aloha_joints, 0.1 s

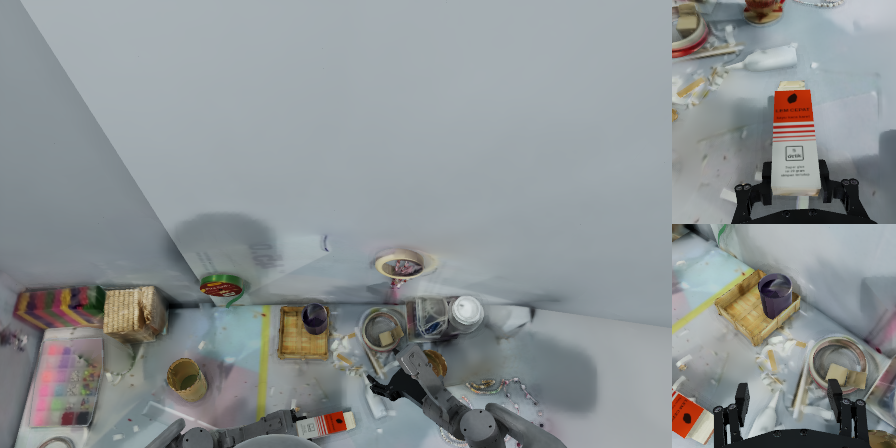R joints -14 79 -30 -132 55 10 -7, 330 -133 149, 59 59 -56, 71 -71 0, 70. L joints 20 48 30 -120 -7 19 -33, 219 45 50, 21 -75 -62, -96 -28 1, 39. Camera 71 -50 1278, 46 2 -89, 1 -100 -2
[0.342, 0.838, 0.528, -2.099, -0.125, 0.333, -0.575, 0.55, -0.247, 1.380, -0.525, -2.300, 0.952, 0.182, -0.116, 0.98]

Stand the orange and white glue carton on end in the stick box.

[0.033, 0.861, 0.626, -2.127, -0.041, 0.509, -0.858, 0.00, -0.247, 1.380, -0.525, -2.300, 0.952, 0.182, -0.116, 0.99]
